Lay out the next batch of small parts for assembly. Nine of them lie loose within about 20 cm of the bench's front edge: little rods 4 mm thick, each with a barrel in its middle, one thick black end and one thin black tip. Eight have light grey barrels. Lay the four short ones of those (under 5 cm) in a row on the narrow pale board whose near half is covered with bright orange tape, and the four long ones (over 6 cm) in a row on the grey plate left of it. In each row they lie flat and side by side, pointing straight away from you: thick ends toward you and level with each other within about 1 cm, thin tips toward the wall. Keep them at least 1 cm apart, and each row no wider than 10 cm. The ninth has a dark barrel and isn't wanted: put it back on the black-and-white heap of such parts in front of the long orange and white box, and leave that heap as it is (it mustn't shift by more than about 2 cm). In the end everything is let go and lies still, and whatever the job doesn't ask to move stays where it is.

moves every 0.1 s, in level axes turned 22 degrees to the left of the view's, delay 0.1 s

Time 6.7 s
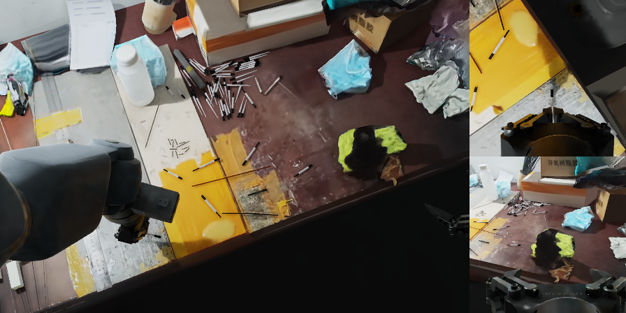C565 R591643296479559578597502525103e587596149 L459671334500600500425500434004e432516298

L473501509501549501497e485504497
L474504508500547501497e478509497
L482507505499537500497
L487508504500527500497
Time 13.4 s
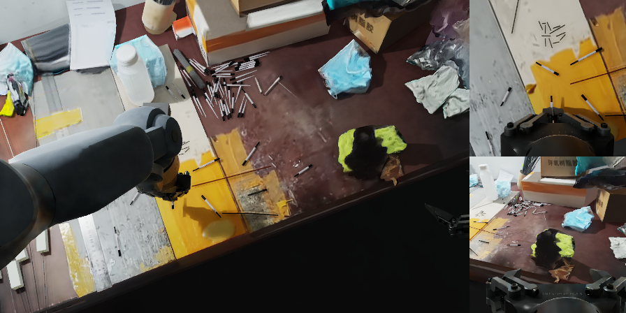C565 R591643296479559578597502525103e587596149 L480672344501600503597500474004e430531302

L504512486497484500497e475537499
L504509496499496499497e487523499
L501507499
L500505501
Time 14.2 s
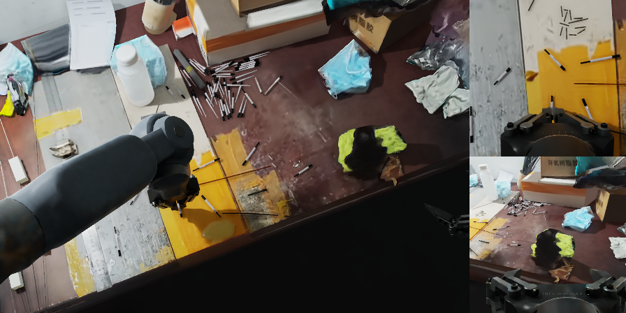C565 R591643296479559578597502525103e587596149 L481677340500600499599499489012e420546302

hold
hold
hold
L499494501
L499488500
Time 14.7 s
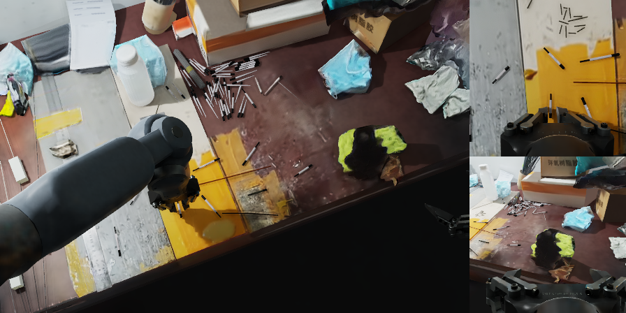C565 R591643296479559578597502525103e587596149 L480676340500600499599500488015e418547301

L494485505500508500500
L488487510500515500500e489497494
L475492520501526500500e523456502
L468496526500535499500
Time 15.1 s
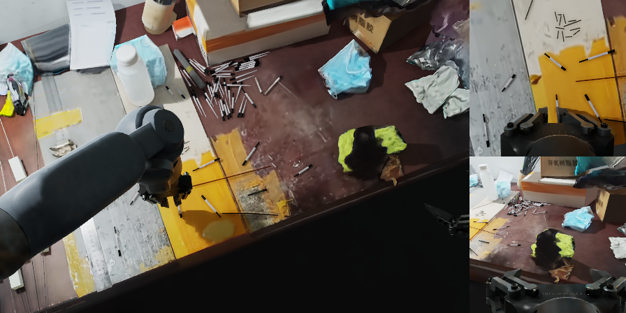C565 R591643296479559578597502525103e587596149 L478672344502600500595498468015e421541301

L455497530500540502500e562440508
L446498532500542503500e542467504
L453499525500534504500e527484503
L466500517499523503500e518493502
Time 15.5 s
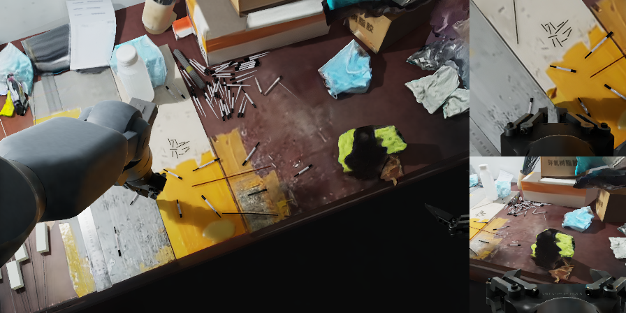C565 R591643296479559578597502525103e587596149 L464673353501600500568499427015e434528303

L486500509500508501500
L497499503
hold
hold
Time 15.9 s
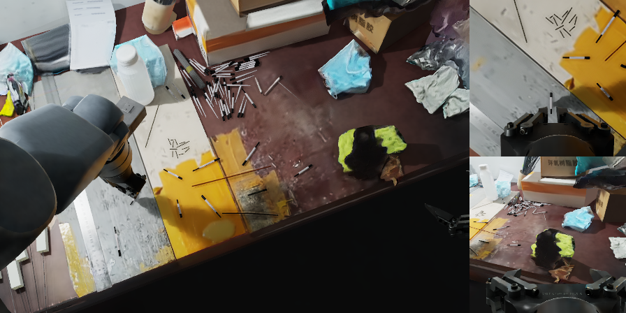C565 R591643296479559578597502525103e587596149 L461673356500600500563500422015e437527304

hold
L501505502
L503511503500498500500
L503513502
L502511501e510507504
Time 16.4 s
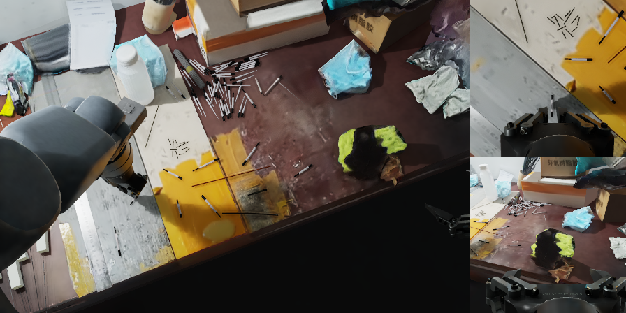C565 R591643296479559578597502525103e587596149 L462676356500600500564500423015e438529304

L501507501e511503503
L499505500
L499503500500499500485
L500502499500500500485
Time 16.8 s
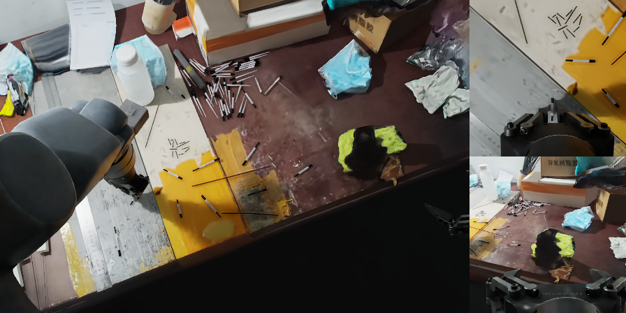C565 R591643296479559578597502525103e587596149 L462678357500600500564500423009e441530305

L500500499499500500492
L500498499
L499490500
L499483500
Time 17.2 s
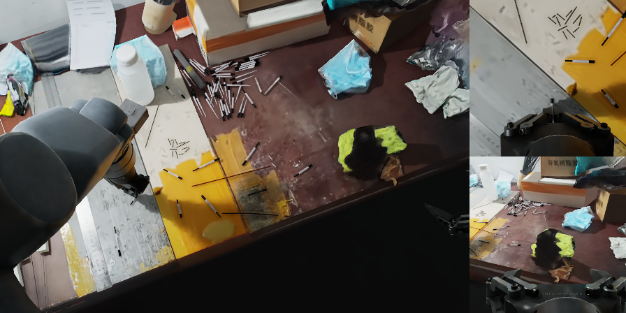C565 R591643296479559578597502525103e587596149 L462677356500600499564499423004e441529305

L500487500e504488497
L499497499e504495499
L500501498
hold
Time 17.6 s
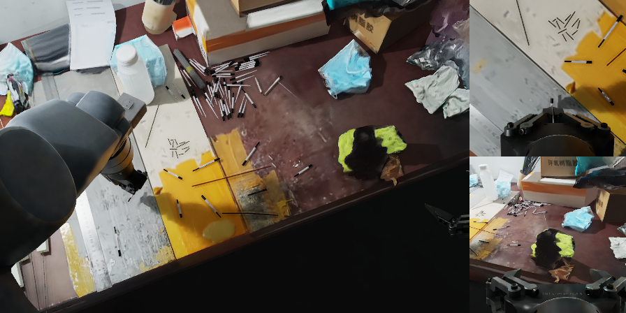C565 R591643296479559578597502525103e587596149 L462673357500600500564500423004e442526304

hold
L502498497500505500497
L504495496500511500497
L509493494500523500497
L512493493500533500497
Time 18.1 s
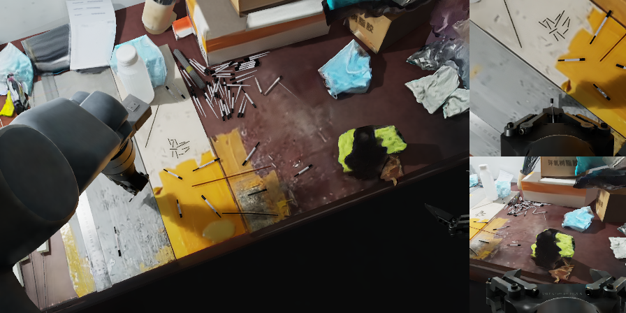C565 R591643296479559578597502525103e587596149 L464672356500600500548500412004e443524304

L516495489500541500497
L517497487500546500497e494497498
L517499485499548500497e487501499
L521500486499547499497
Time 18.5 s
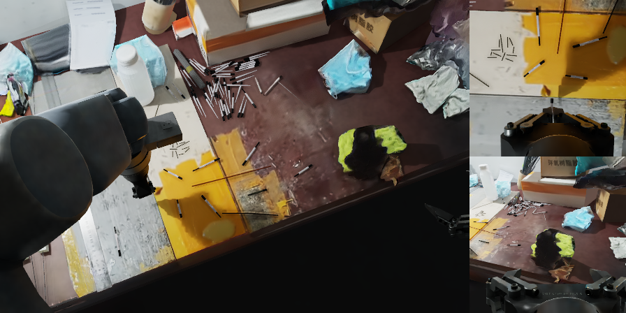C565 R591643296479559578597502525103e587596149 L470670352499600501483500401004e446522303

L522500485499547500497
L519499486500547500497e496501500
L516500488500547500497e485505500
L521501485499547499497
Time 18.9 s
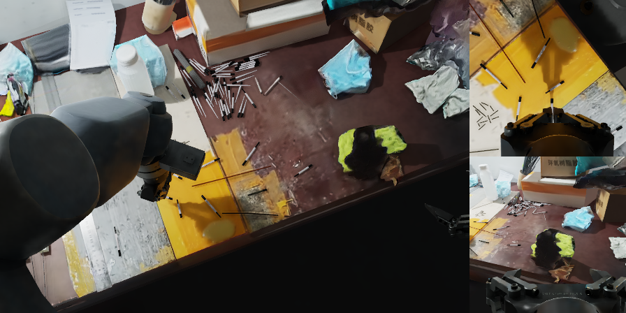C565 R591643296479559578597502525103e587596149 L477670347499600501422500438004e446522303

L522503485499547499497
L519504486499545500497e493509503
L512506490500535500497e481516504
L514508491499525499497
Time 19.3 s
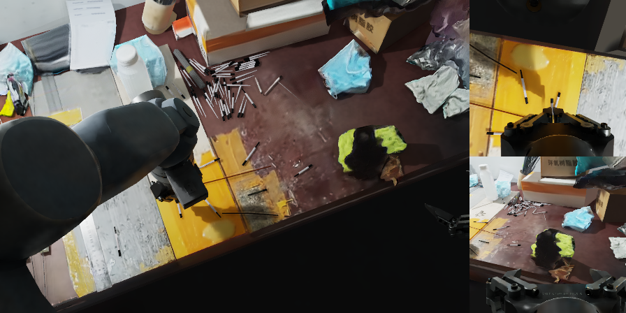C565 R591643296479559578597502525103e587596149 L484672342499600501400499498003e445524304

L509509494499514499497
L506508498500506499497e485518503
L501508500e479520503
L503508499
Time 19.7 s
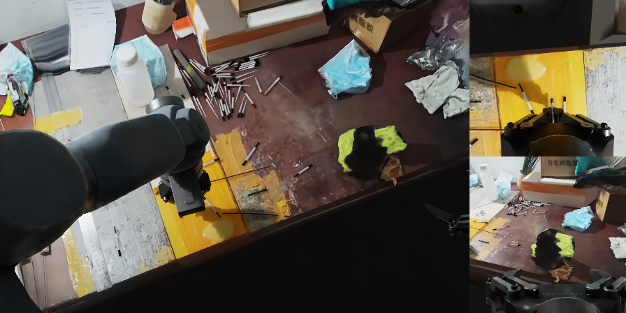C565 R591643296479559578597502525103e587596149 L486676340500600500401500512003e441530305

L502505500
L501503502e489511501
L501501502500500500514e486512500
L502500500500499500513
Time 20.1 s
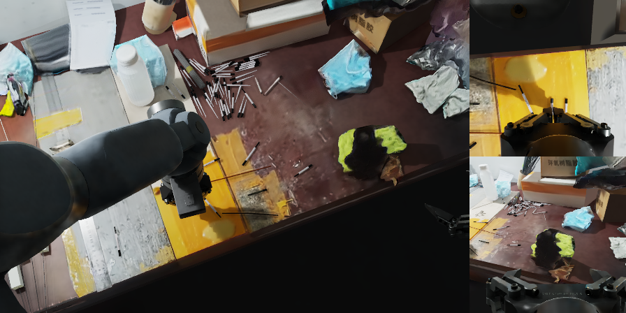C565 R591643296479559578597502525103e587596149 L486677340500600500401500512005e438533305

L502499501500500500510
hold
hold
hold
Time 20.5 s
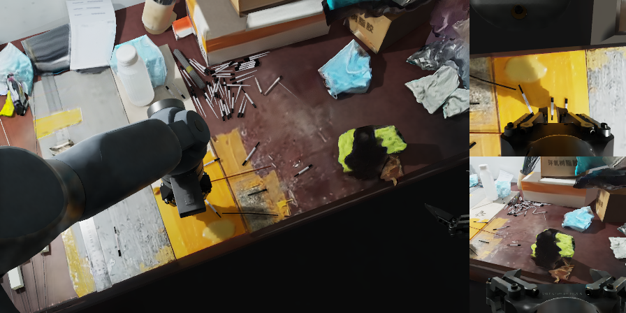C565 R591643296479559578597502525103e587596149 L487677340499600500401499512015e436534305

L502494500
L501487500500499499500
L506486499501492500500e491498497
L510489497500486500500e492503499
L520496492499479499500
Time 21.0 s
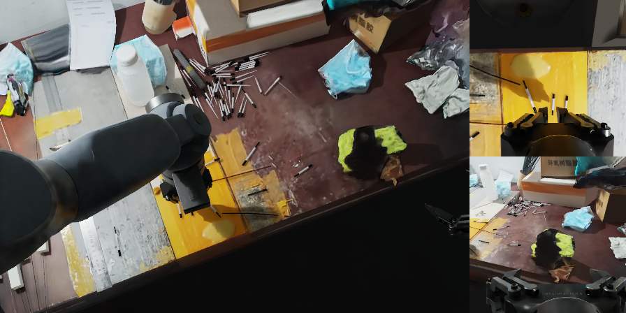C565 R591643296479559578597502525103e587596149 L490672340500600500400500501015e435534305

L521499494500472500500
L517501495500480500500
L510502497500488500500e495515502
L503502498500494501500e493513501
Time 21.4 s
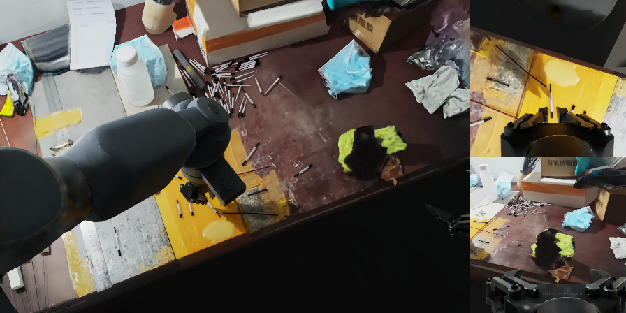C565 R591643296479559578597502525103e587596149 L496672338500600501405500470015e436536306

L502501499
hold
hold
hold
